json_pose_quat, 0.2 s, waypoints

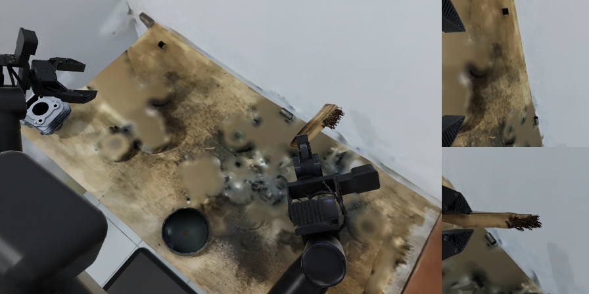R 577 -132 228, 73 45 -51, -20 -58 -79, 19. L 373 436 212, 75 -33 -58, -38 -92 3, 103. Camera 154 -207 952, 34 28 -90, 63 -77 0
{"right": {"position": [0.577, -0.132, 0.228], "rotation": [0.374, -0.829, 0.263, -0.322], "gripper": 0.019}, "left": {"position": [0.373, 0.436, 0.212], "rotation": [0.104, 0.873, -0.164, 0.448], "gripper": 0.103}}

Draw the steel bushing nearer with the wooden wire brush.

{"right": {"position": [0.612, -0.070, 0.247], "rotation": [0.448, -0.803, 0.310, -0.241], "gripper": 0.000}}
